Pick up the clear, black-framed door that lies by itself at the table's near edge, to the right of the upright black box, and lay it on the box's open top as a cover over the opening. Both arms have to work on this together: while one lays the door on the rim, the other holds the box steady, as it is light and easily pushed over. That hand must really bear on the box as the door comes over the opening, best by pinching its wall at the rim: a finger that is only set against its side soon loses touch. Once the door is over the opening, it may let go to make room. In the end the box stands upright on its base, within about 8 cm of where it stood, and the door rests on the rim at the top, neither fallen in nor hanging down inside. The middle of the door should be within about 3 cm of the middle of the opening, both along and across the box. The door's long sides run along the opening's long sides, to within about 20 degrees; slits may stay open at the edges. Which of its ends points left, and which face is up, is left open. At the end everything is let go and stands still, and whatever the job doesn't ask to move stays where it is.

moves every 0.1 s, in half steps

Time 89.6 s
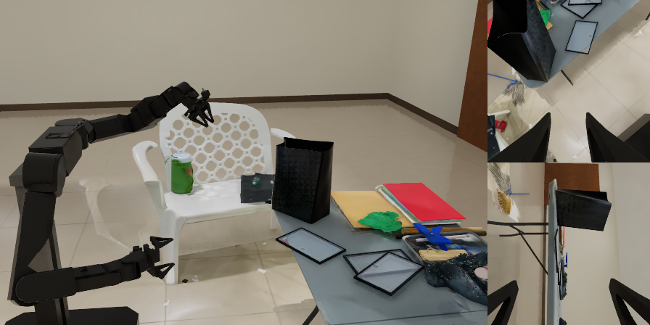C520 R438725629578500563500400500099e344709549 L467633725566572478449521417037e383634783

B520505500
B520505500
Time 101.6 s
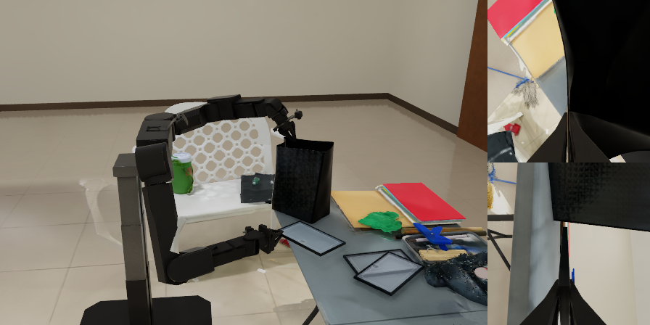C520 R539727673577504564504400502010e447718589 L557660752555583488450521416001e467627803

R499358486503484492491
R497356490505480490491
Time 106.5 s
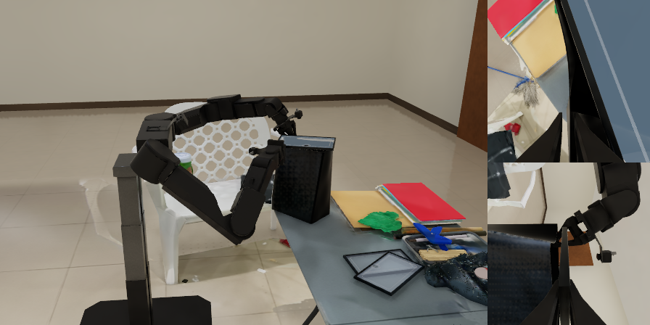C520 R538652716529499596498400499010e499687607 L557659753555583488450521416013e467627803

L484474502
L478462502
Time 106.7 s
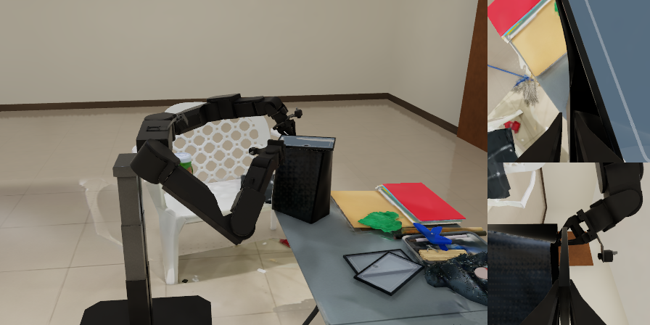C520 R538652716529499596498400499010e499687607 L556658753554584488450520416013e466626804

R500502504500502500491 L466450515
R497502506500504500491 L462450520
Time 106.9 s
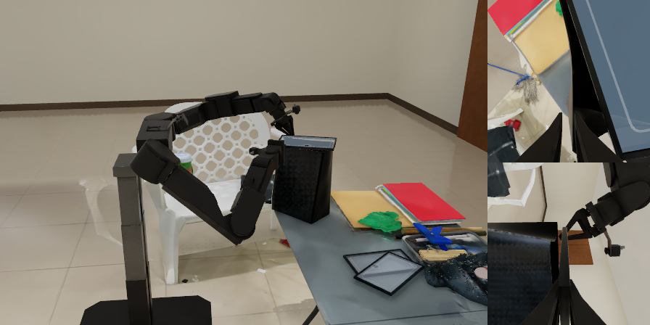C520 R539652716531499595498400500010e499687607 L553653755554584489451520415013e464624805

R495502508 L472462515e466472515
R488502515500504500491 L477474512e473472511
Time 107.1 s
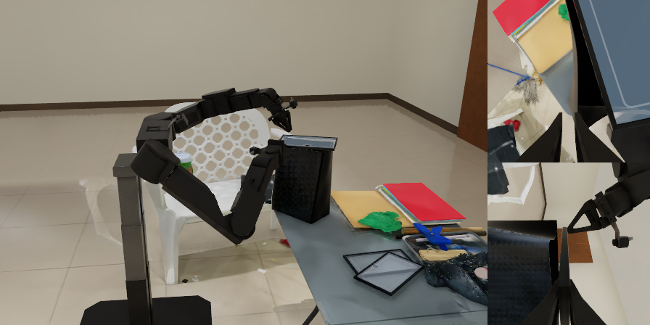C520 R539652716532499595498400499010e499687608 L552649757555583487451519415013e461623806

R488506517500506500491 L476482514
R480504520502502500491 L476492518
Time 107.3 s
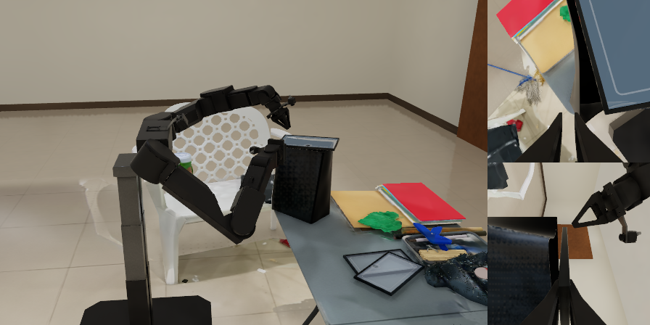C520 R540652717536499593497400500010e499687609 L550647759556582488451521415013e458621807

R480506516502502502491 L480494514
R482512516500504502491 L483492508
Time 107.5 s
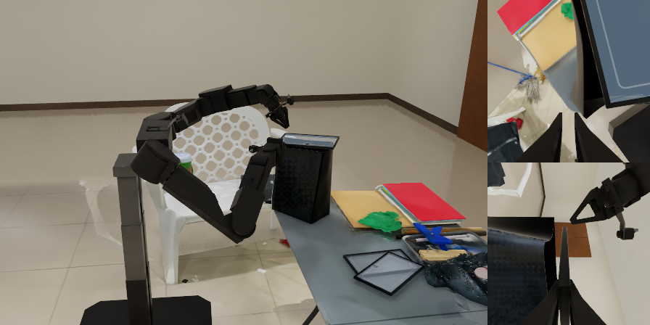C520 R540651718538498592496400499010e499688611 L549646761555583488451520415013e457620808

R482516518500504502491 L483492504e481482504
R480518520502504502491 L483492506e479478504
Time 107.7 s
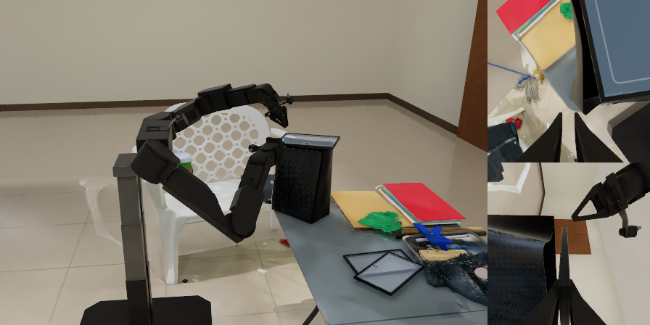C520 R540651719541498591496400499010e499688612 L548645761555583488451520415013e456619809

R480518516 L487494507
R481520512 L490502499
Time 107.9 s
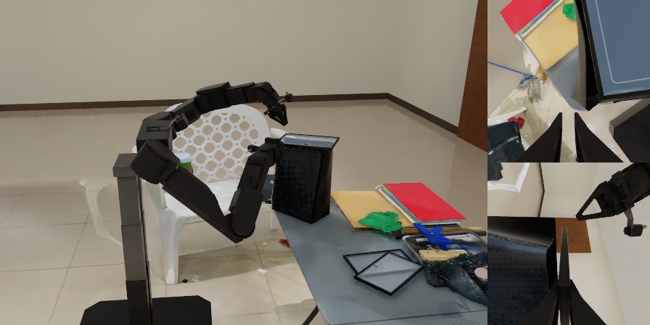C520 R539652721542498591496400499010e499689613 L547644762556582488451521415013e454617809

R487520511500500502491 L492508495
R487522509 L493508493
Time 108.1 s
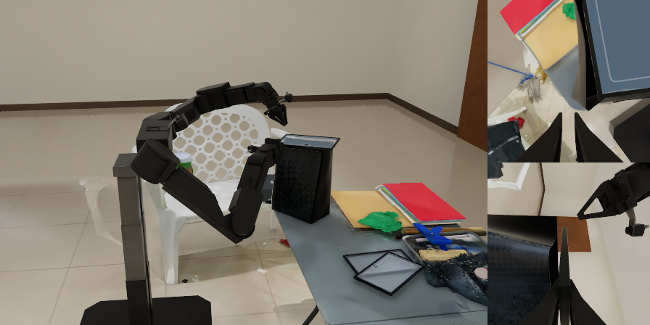C520 R539653721543498590496400500010e499690614 L547644762556582488451521415013e454617809

R485520511 L492508495
R487516507 L492508495e494486499
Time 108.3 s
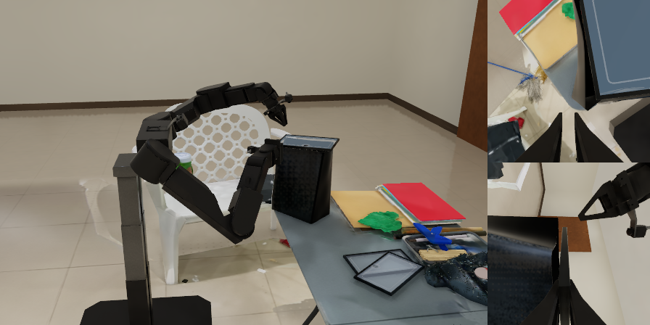C520 R539653721543498590496400500010e499690614 L547645762555583488451520416013e454617809

R487514505 L494506495e494486499
R487514505 L496498502
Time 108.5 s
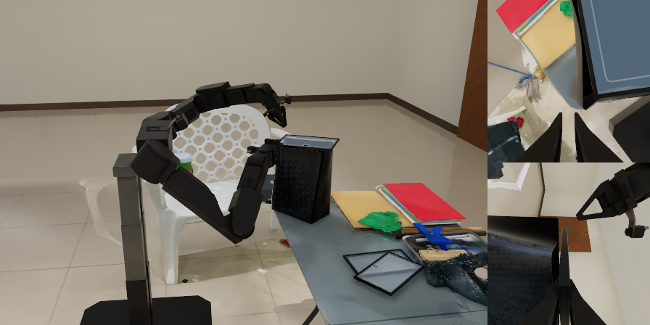C520 R539654721543498590496400500010e498690614 L546645762554583488450520416013e454616809

R487514505
R489508505
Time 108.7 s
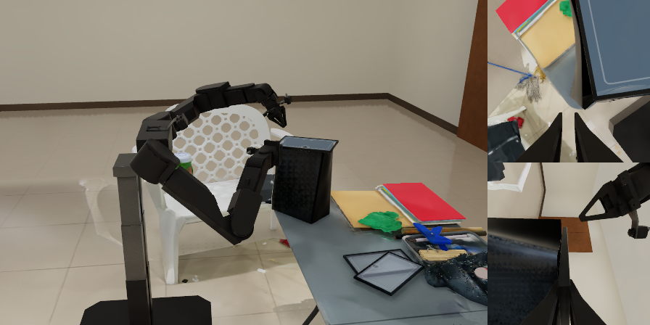C520 R538655722542499591497400500010e498691614 L546645761554583488450521416013e454616809

R492502503
R496500502
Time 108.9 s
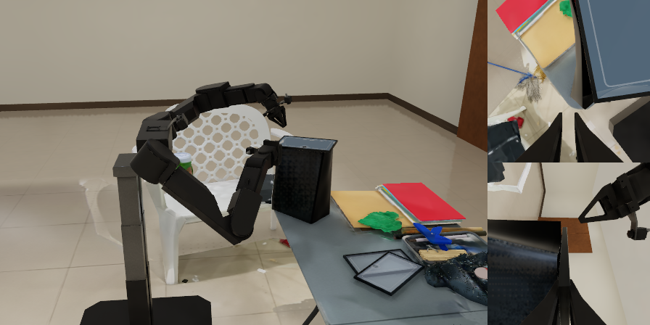C520 R538655722542498591497400500010e498691614 L546645761554583488450521416013e454616809

hold
hold
L502496500
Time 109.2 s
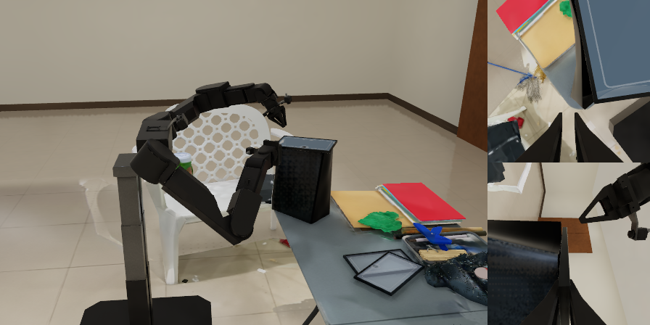C520 R538655722542498591497400500010e498691614 L546645761555583488450521416013e454616809

hold
hold
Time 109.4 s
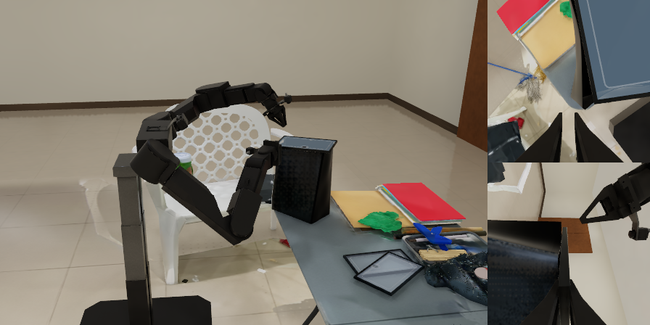C520 R538655722542498591497400500010e498691614 L546645761555583488450521416013e454616809

hold
R500500500500500502540
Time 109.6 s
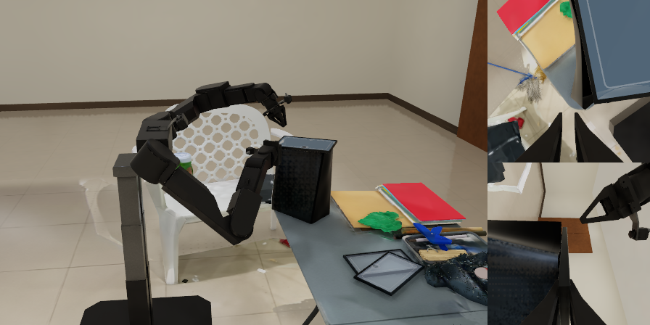C520 R538655722542498591497400500013e498691614 L546645761555583488450521416013e454616809

R500500500500500502540
R500498500500500500538
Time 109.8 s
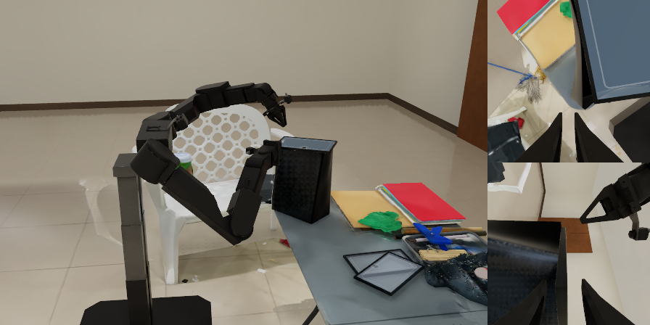C520 R538655722542498591497400499044e498691614 L546645761555583488450521416013e454616809

R500498500500500500517
R500498498500500500505
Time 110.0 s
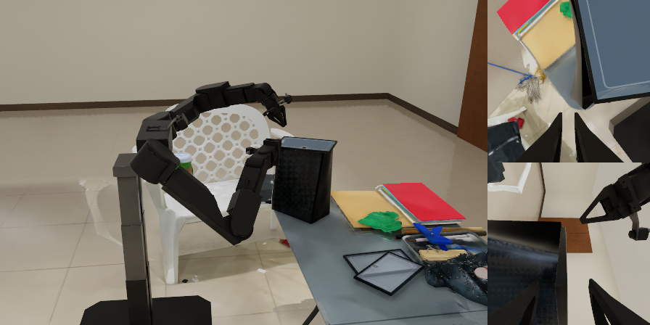C520 R538655722542498591497400499053e498691614 L546645761555583488450521416013e454616809

hold
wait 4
R497502490
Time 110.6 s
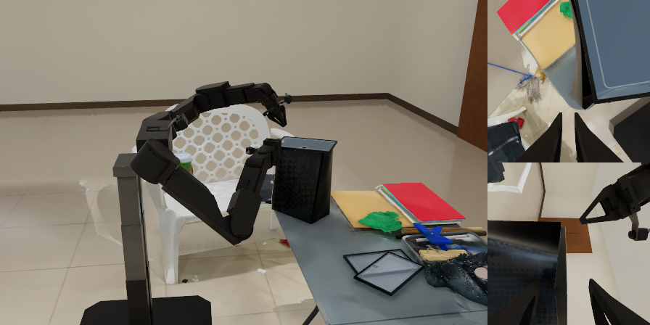C520 R537655722542498591497400499054e498691614 L546645761555583488450521416013e454616809

R494504481
R484508460
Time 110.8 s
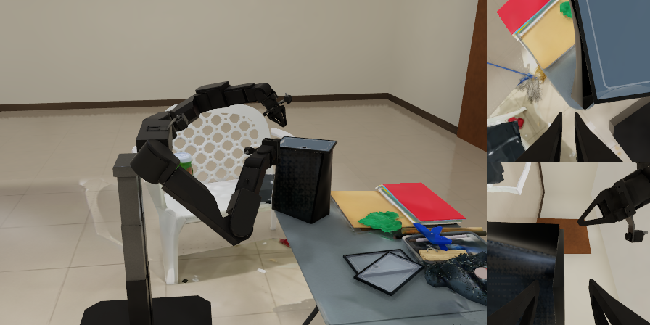C520 R536655721541498591496400499054e497692613 L546645761555583488450521416013e454616809

R480514440
R481498434
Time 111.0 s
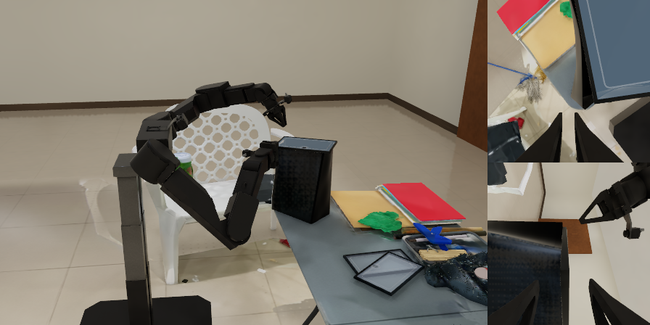C520 R534656717541498591497400499054e495693609 L546645761555583488450521416013e454616809

R482484444
R482474458
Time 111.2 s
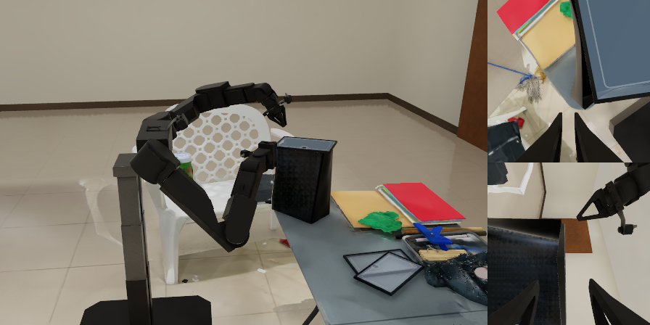C520 R532654711541499591497400500054e494693604 L546645761555583488450521416013e454616809

R486480464
R493490473
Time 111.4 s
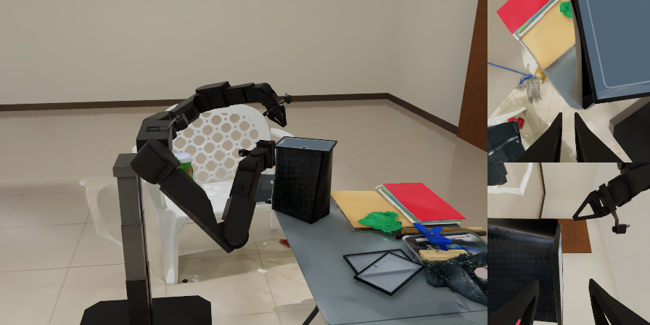C520 R530652708541498591497400499054e493692602 L546645761555583488450521416013e454616809

R493478471
R489468467
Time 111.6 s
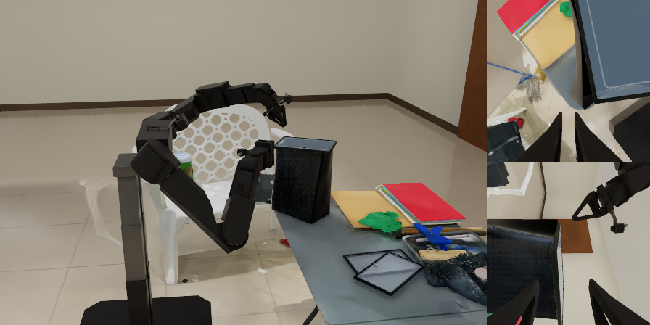C520 R529651706541499591499400500054e493692601 L546645761555583488450521416013e454616809

R497468472
R501478486
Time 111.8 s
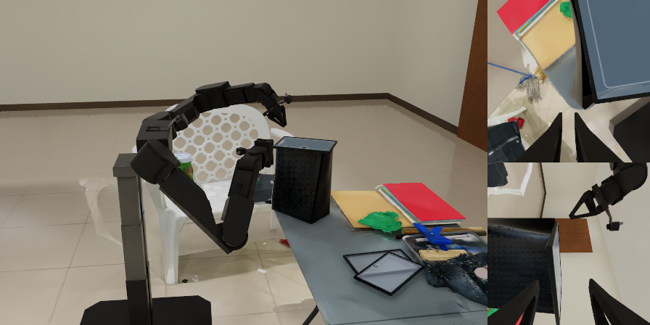C520 R528650704541499591499400499054e492692599 L546645761555583488450521416013e454616809

R505488494
R502488496
R504488496
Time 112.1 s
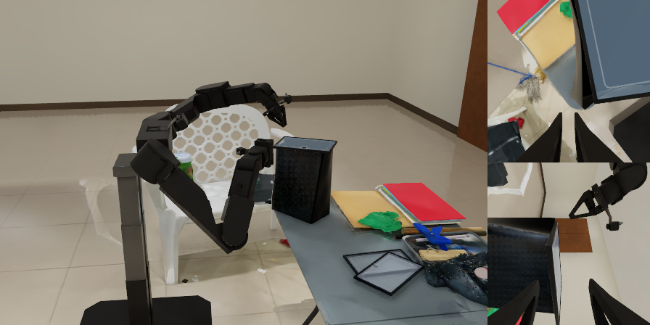C520 R528649704541499591499400499054e492692599 L546645761555583488450521416013e454616809

R502488496
R502492496
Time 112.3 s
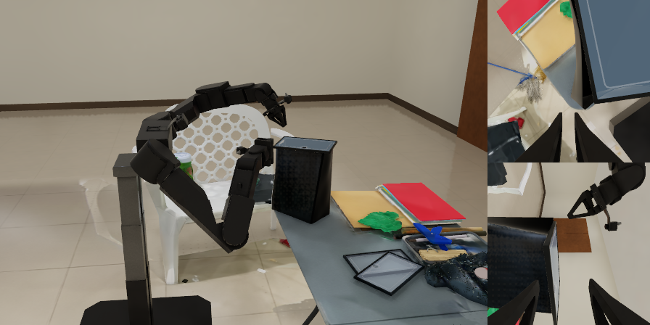C520 R528649704541499591498400499054e493691599 L546645761555583488450521416013e454616809

R502496496
R502498498
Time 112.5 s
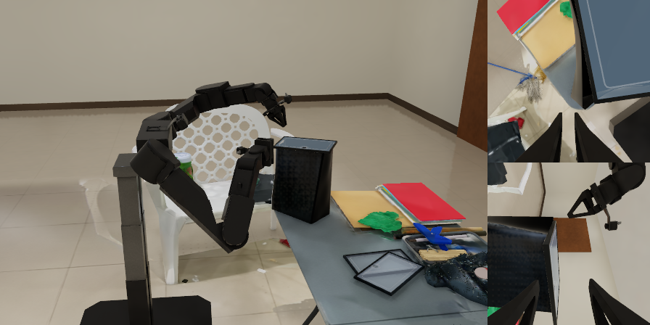C520 R529648703542499591498400500054e493691599 L546645761555583488450521416013e454616809

hold
hold
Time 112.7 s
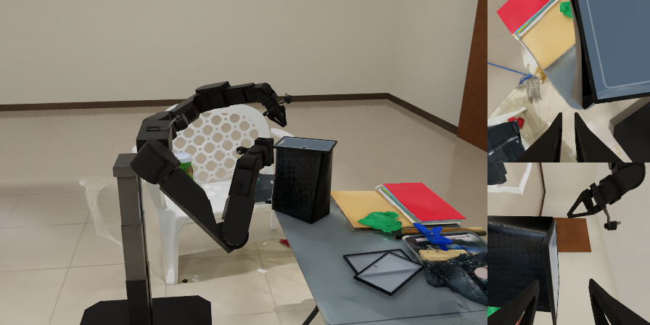C520 R529648703542499591497400500054e493691599 L546645761555583488450521416013e454616809

hold
hold
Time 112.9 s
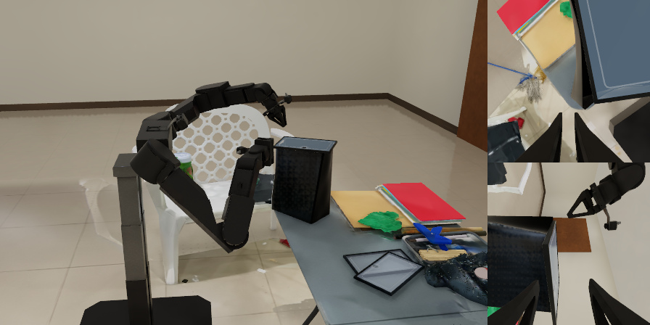C520 R529648703542499591497400500054e493691599 L546645761555583488450521416013e454616809

hold
hold
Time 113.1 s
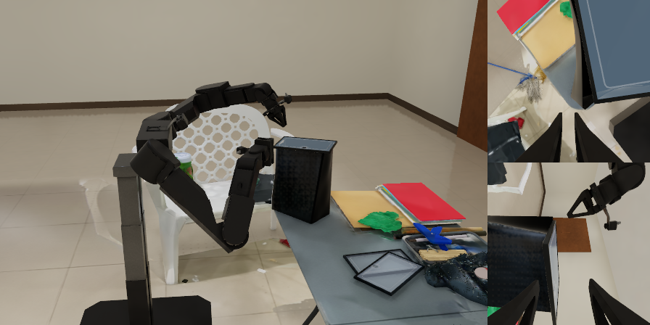C520 R529648703542499591497400500054e493691599 L546645761555583488450521416013e454616809

hold
hold
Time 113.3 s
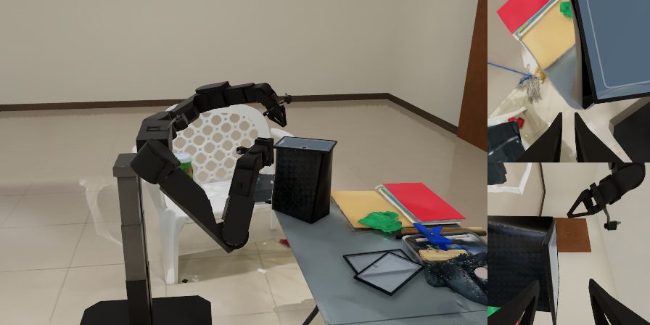C520 R529648703542499591497400500054e493691599 L546645761555583488450521416013e454616809

hold
hold
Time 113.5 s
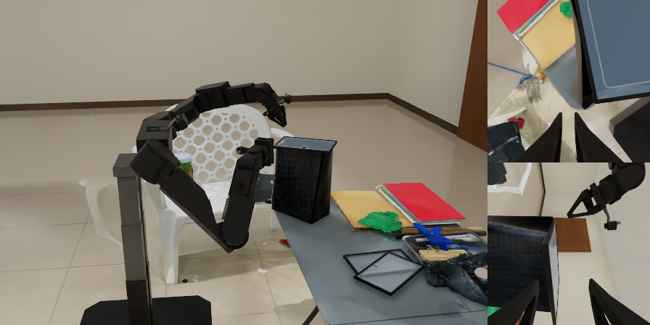C520 R529648703542499591497400500054e493691599 L546645761555583488450521416013e454616809

done
